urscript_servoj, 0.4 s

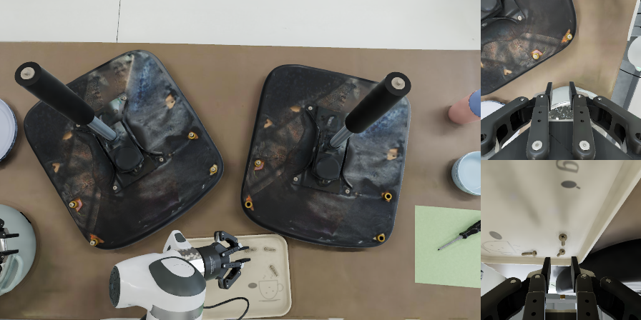R joints 38 34 28 -93 -34 81 -20, 331 -9 51, 6 -70 -71, 99 11 -2, 27. L joints 1 -33 0 -133 -1 100 91, 377 439 273, 0 -1 -100, -100 -7 0, 26. Camera 450 15 874, 15 -1 -99, 1 -100 1
servoj([0.6592, 0.5981, 0.4931, -1.6242, -0.5900, 1.4180, -0.3564]) # right
rq_move(177) # right
servoj([0.0124, -0.5759, 0.0061, -2.3272, -0.0140, 1.7523, 1.5802]) # left
rq_move(178) # left

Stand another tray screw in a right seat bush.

servoj([0.6682, 0.6182, 0.4826, -1.6277, -0.6066, 1.4245, -0.3297]) # right
rq_move(178) # right
rq_move(180) # left
